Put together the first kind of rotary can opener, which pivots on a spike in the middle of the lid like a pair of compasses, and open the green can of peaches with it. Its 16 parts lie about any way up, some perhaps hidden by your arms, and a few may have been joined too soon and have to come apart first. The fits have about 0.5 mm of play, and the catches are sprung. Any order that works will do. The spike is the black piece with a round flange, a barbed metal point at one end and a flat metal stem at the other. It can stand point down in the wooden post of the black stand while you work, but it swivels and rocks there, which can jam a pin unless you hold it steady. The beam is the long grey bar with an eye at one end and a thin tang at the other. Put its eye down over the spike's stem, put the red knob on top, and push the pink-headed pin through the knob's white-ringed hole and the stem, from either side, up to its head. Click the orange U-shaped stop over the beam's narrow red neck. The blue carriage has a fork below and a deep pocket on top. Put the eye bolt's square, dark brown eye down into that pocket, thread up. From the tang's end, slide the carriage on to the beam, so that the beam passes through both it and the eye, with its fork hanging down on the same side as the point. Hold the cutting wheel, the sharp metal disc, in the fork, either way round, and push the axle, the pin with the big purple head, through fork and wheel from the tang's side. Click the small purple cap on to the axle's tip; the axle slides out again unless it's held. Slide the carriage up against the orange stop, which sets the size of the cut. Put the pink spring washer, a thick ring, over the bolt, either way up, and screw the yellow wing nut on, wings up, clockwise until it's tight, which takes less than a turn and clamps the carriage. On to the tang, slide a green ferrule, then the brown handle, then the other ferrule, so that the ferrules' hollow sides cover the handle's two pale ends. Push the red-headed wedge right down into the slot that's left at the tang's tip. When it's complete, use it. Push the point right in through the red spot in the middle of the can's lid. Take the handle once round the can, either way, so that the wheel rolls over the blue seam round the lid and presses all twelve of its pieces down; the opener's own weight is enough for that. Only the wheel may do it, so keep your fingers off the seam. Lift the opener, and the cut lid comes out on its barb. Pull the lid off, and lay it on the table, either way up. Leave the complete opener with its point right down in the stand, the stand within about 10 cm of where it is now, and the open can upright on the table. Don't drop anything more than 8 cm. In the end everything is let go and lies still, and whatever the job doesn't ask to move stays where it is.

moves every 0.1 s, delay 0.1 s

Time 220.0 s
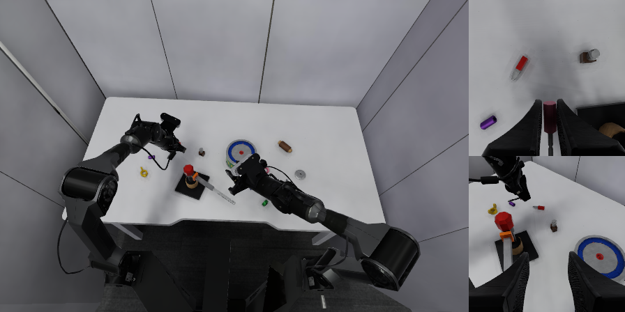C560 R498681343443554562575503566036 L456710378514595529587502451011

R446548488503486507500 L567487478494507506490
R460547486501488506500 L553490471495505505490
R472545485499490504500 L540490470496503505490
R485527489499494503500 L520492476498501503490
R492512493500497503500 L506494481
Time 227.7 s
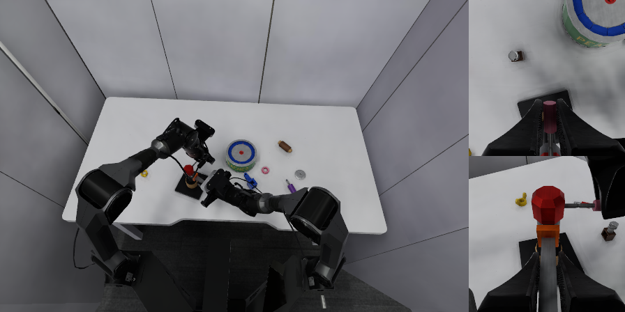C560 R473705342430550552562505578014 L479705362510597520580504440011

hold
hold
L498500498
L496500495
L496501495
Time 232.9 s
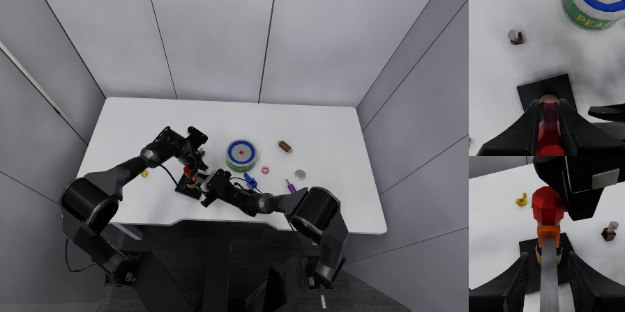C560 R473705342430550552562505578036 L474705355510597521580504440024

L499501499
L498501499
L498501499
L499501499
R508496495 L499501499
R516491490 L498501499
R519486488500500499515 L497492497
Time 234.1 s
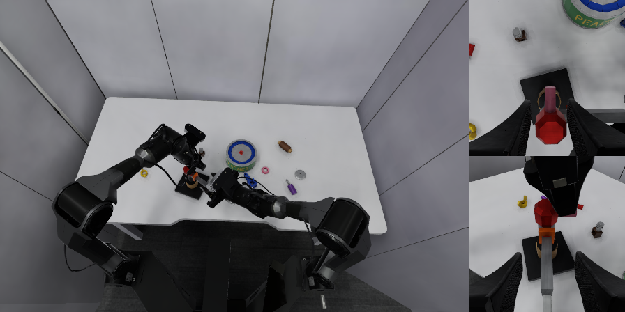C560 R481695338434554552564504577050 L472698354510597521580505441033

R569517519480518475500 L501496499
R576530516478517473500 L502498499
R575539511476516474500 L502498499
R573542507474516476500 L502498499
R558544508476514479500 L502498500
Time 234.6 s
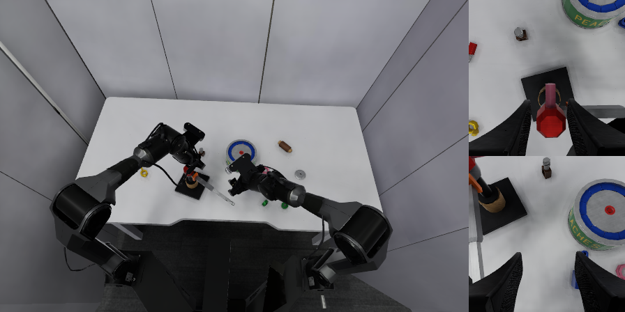C560 R504701345465581546580501560050 L472697353510597521581505441033

R544547509477512482500 L502498499
R523542510482508487500 L502498499
R509537512487506492500 L502498500
R502523508492503496500 L502498500
R502512503496502498500 L502498499
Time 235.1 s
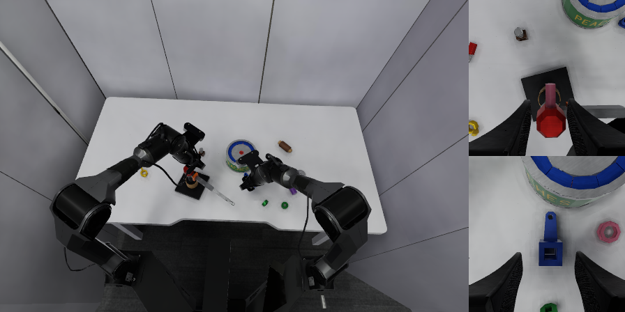C560 R520718350490596525588497548050 L472697353510597521581505441033

R502505500497501499500 L502498499
R502503499 L502498500
R502503499 L502498500
R502504499 L502498499
R502504499 L502498499
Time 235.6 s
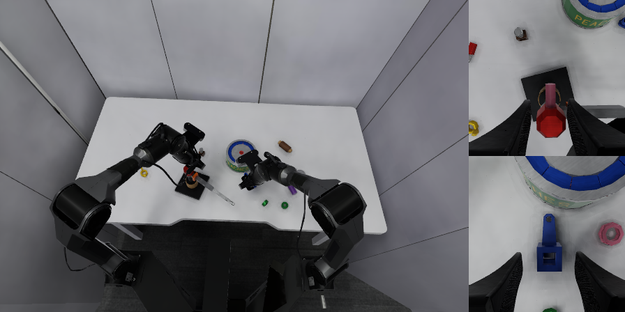C560 R520721351491597523588498547050 L472697353510597521581505441033

R502504499 L502498500
R502503499 L502498499
R502503499 L502498499
R502503499 L502498499
R502502499 L502498499
R502502499 L502498500
R502502499 L502498500
R502502499
R502502499
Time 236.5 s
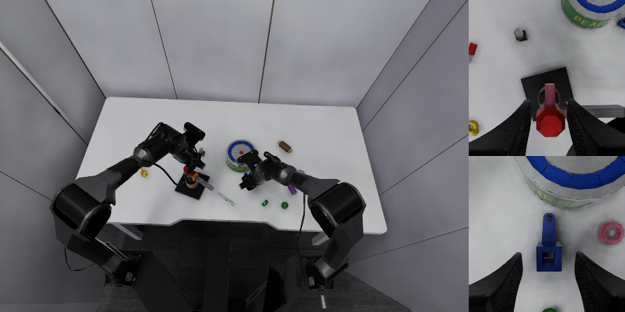C560 R520721351491597522588498547050 L472696353510597521580505441033

R501502500
hold
hold
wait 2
R500506501
R499512502499501499500
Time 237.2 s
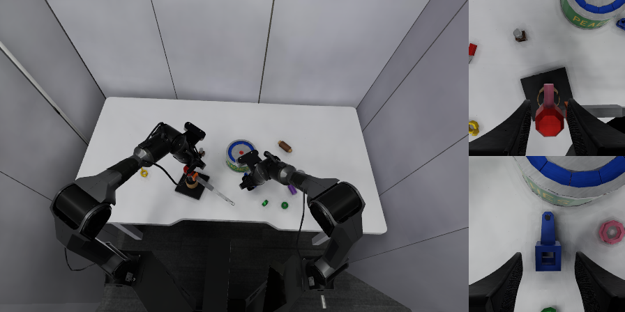C560 R521722351492597521588498547050 L472696353510597521580505441033

R499511502
R497510504
R496508506
R495508506
R496505505
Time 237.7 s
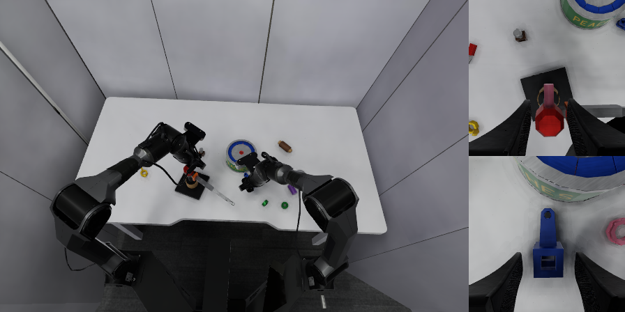C560 R521727350493598518589497546050 L472696353510597521580505441033

R496505505
R496505505
R496507505
R496506505
R497503505
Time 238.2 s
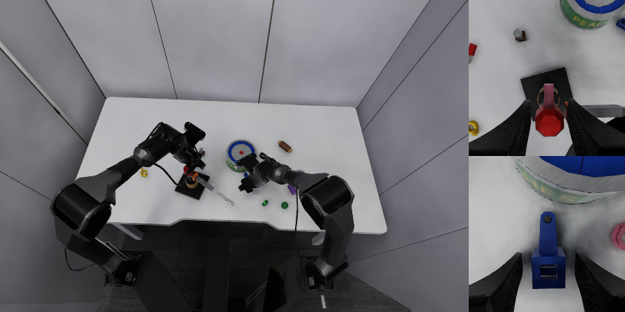C560 R520730351493598518589498546050 L472696353510597521580505441033

R497501504
R497499504
R497499504
R497499503
R498499503
R498499503
R498499503
R498499503
R498499503
R498499502
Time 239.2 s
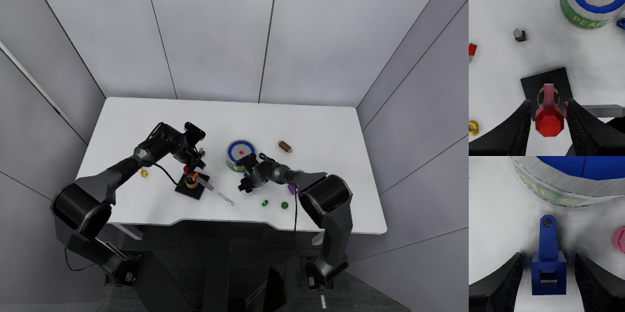C560 R520730352493598519589498546050 L472696353510597520580505440033

hold
hold
R500500500500499500460
R500500500500499500460
R499500500500499500464
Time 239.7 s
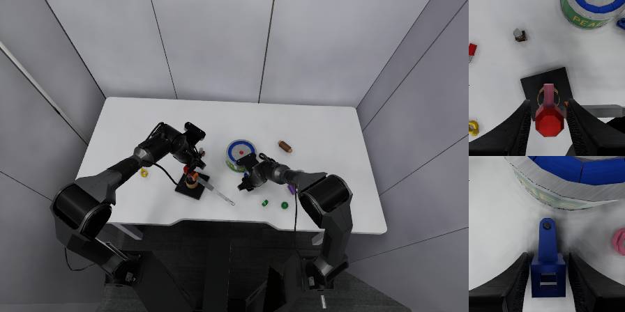C560 R520730352492598520589498545033 L472696353510597520580505440033

R499500500500500500472
R500500500500500500472
R499500500500500500472
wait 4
R500490500
R500481500
R501480499499504500490
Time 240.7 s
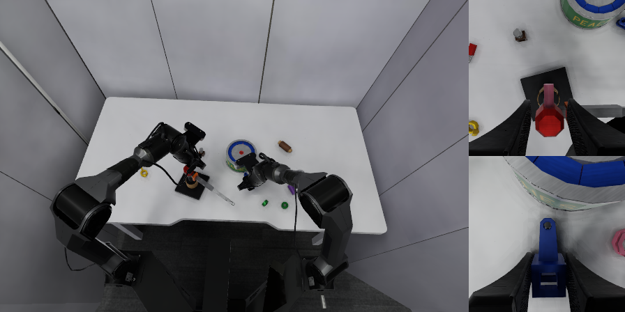C560 R519730353492598520589498546029 L472696353510597520580505440033

R501481498499509500490
R502488497498520500490
R502492496498529500490
R502496498499534500490
R502499499501535500490
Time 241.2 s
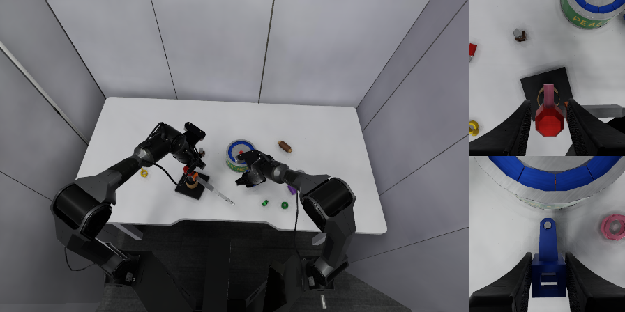C560 R520725353497598520597498524029 L472696353510597520580505440033

R502502500501529500490
R502505499501523500490
R503508499500513499490
R503511498499506499490
R502513498
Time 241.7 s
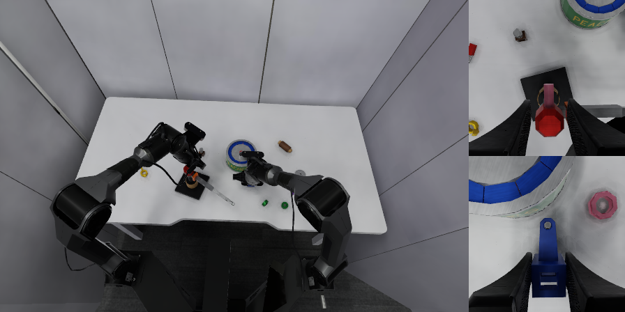C560 R521726354503597522600499490029 L472696353510597520580505440033

R501513498
R501509498
R502506498
R503504497
R503503496
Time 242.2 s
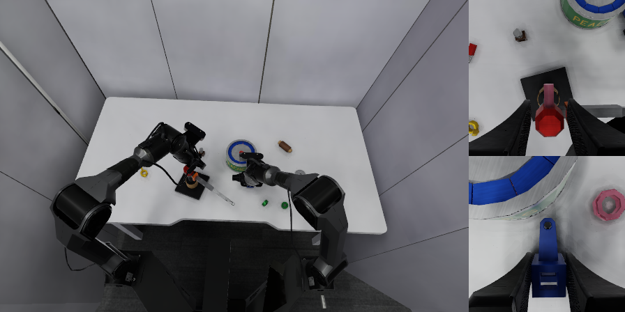C560 R520729355504597522599499490029 L472696353510597520580505440033

R503503496
R503503496
R503503496
R504503496
R503503496
R503502497
R502501498
R502501497
R502502497
R502501498
R502501497
R502501498
R502502498
R502502497
R502501497
R502501498
R502501498
R502501498
R502501498
R502501497
R502501498
R502501498
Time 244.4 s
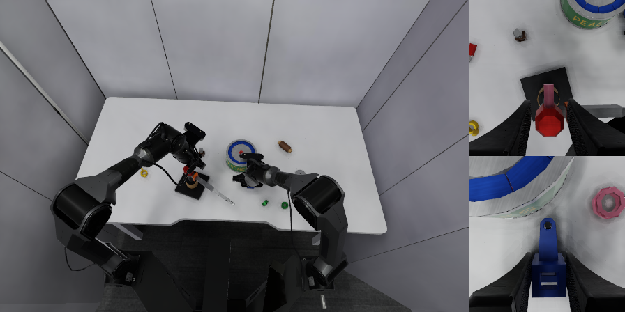C560 R521730354504598522599498490029 L472696353510597520580505440033

hold
hold
R501500499500500499523
R501500499500500499523
R501500499500500500519
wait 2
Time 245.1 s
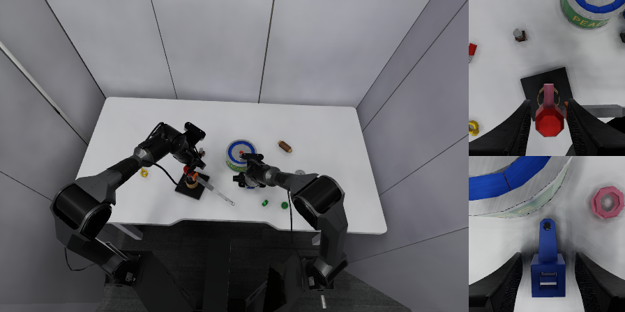C560 R521730354504597522599498490050 L472696353510597520580505440033

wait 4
R500489497
R500479494
R502473493500500499500
R505472492500499498500
R515473493501492494500
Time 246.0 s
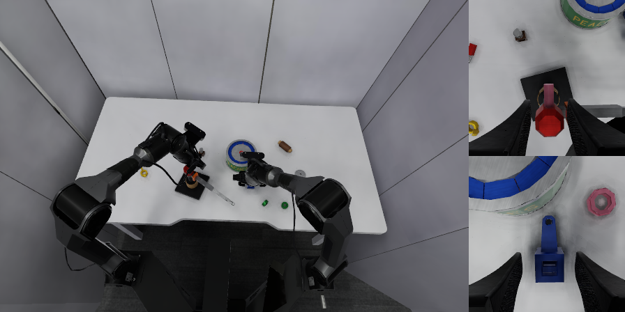C560 R521724353503597523599499490050 L472696353510597520580505440033

R523472495502485491500
R527475492502476487500
R529478491503470484500
R525483489503467483500
R521486489503466483500
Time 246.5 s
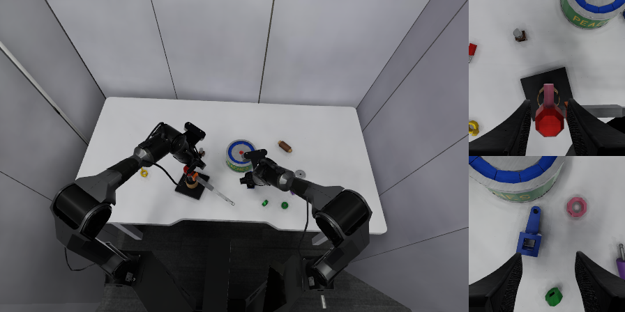C560 R527714349508596528598487517050 L472696353510597520580505440033

R516489490502466483500
R513490490502466483500
R510492490502465482500
R509493490502466482500
R507495491502466482500
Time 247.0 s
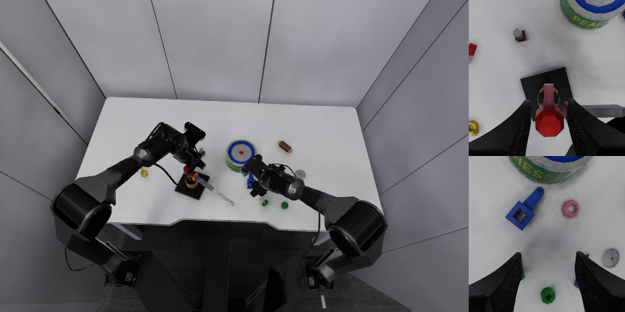C560 R531711344512592536575468558050 L472696353510597520580505440033

R506496491501466482500
R504497492501466482500
R503497493502466482500
R502497494502466482500
R501498495502466482500
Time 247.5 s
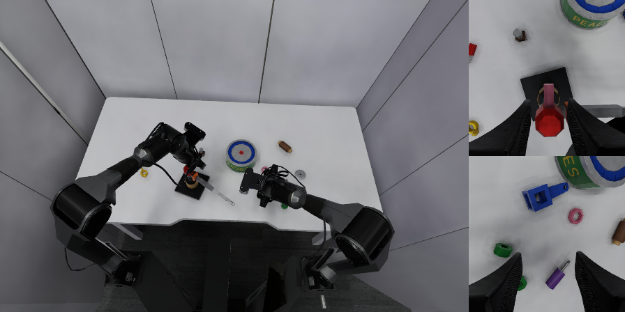C560 R532710340513589543537455582050 L472696353510597520580505440033

R500499496502466482500
R499499496502466482500
R496500497502466482500
R494500498502466483500
R492501500503466483500
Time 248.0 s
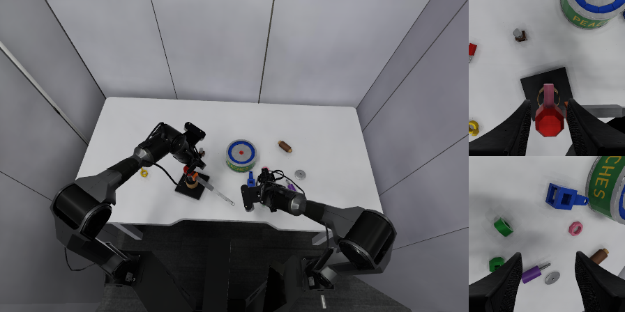C560 R533711336512586550479452586050 L472696353510597520580505440033

R492502500503466482500
R491504501503466482500
R490505502502466481500
R489508503502466481500
R488510504502466480500
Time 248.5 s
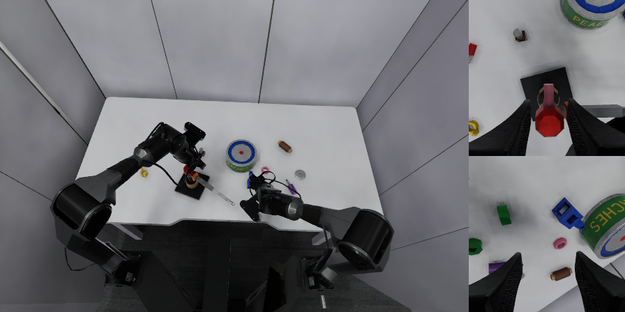C560 R531712336506582557433461563050 L472696353510597520580505440033

R486512507502467480500
R485514509501467480500
R484517514501469481500
R481518519501470483500
R483517521501476487500
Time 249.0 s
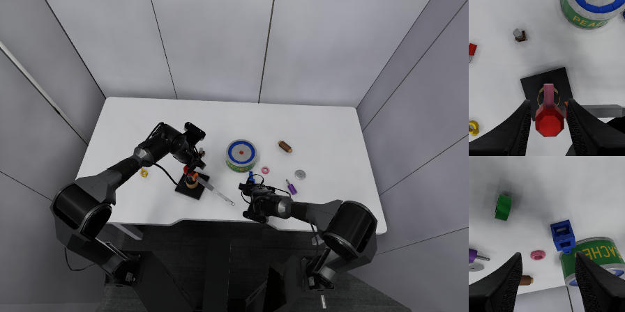C560 R527719338501581558405483526050 L472696353510597520580505440033

R486516521501482490500
R492510516501490494500
R496504510501495497500
R498500506
R498499505
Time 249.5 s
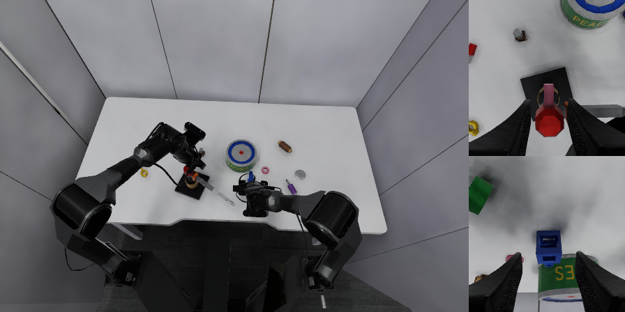C560 R524724343497582558401492506050 L472696353510597520580505440033

R498499505
R498499505
R499499505
R499499504
R499499504
R499499504
R499499504
R499499504
R499499504
R500500503
R500500502
R500500502
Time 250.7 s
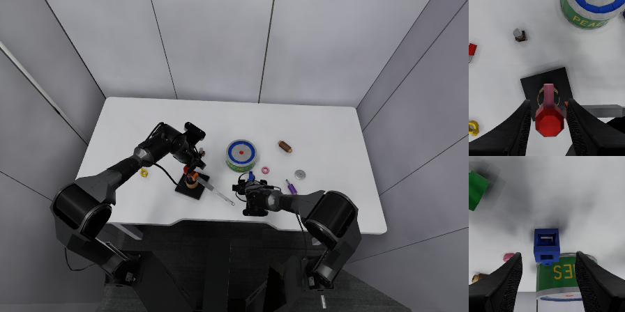C560 R523724344497581558400492505050 L472696353510597520580505440033

hold
R500500502
R500500502
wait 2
R501504506
R502508510501501500500
R502507508
R500507507
R499507507
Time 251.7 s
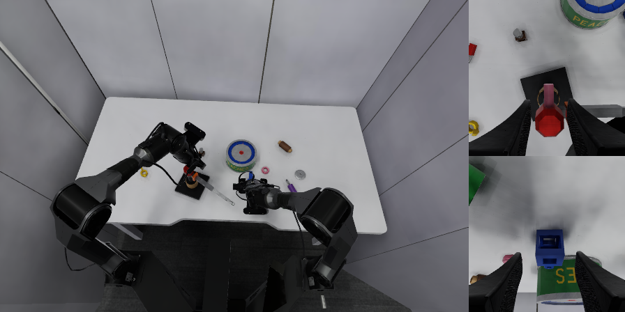C560 R524726346498581559400494505050 L472696353510597520580505440033

R499508507
R499506505
R499505504
R499505504
R499507505
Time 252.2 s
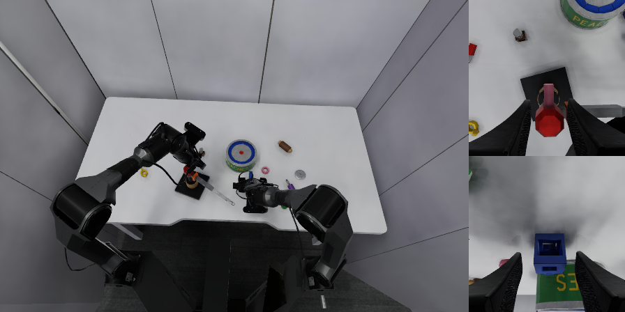C560 R524729348498581559400494505050 L472696353510597520580505440033

R499506505
R499504504
R499501502
hold
hold
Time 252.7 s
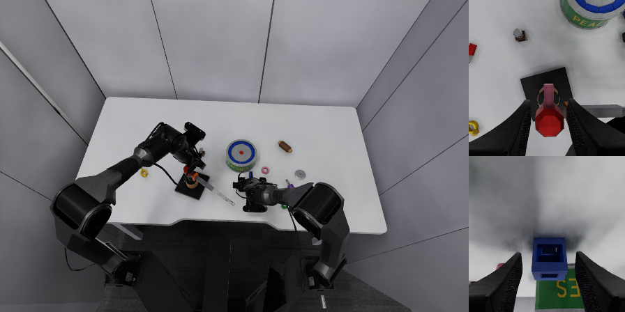C560 R524731350498581559400494505050 L472696353510597520580505440033

R500500500501500500460
R500500500501500500460
R500500500500500500463
R501501499500500500472
R501501499500500500472
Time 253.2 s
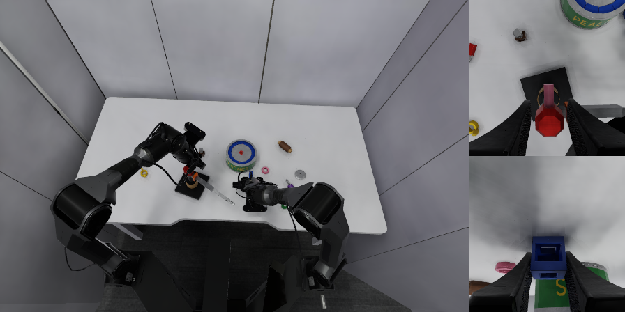C560 R524730350497580559400493505028 L472696353510597520580505440033

R501501499499501500472
R501501499
R501501499
hold
hold
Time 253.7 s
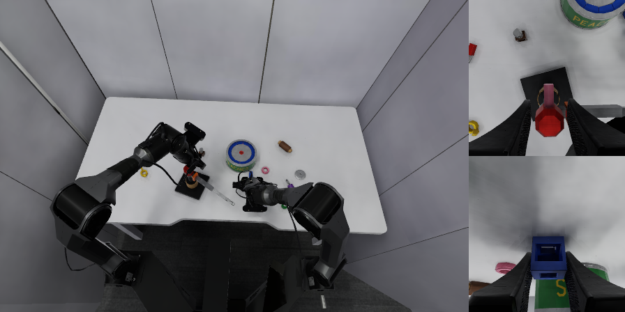C560 R524730350497581559400493505028 L472696353510597520580505440033

R501491499 L489491497500499498500
R501482499 L479482493501498497500
R505476496500504502490 L462479488502497494500
R510474494500507503490 L450479484502495493500
R519473489498516506490 L455492484502496494505
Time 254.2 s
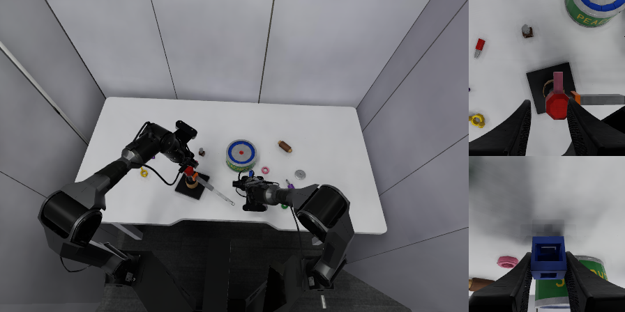C560 R523726349497581558401491507028 L465691352513597522582502442033

R526474483495523508490 L465501487502497495505
R528477478491528510490 L479494502504497496500
R526481476489530512490 L487480517507496497500
R519484476487530514490 L503481540510494497500
R512485477486529515490 L516487557512493497500
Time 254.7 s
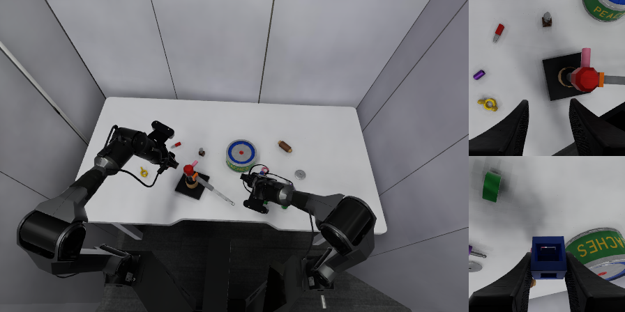C560 R529717344502585553409480535028 L454689350516596524584499446037

R502485478484527517490 L528510562511493497500
R494484479484526519490 L536527560511494496500
R485482479483524521490 L540541550509496496500
R479480480482522523490 L540548543508496495500
R473476481482520525490 L533554532507497496500
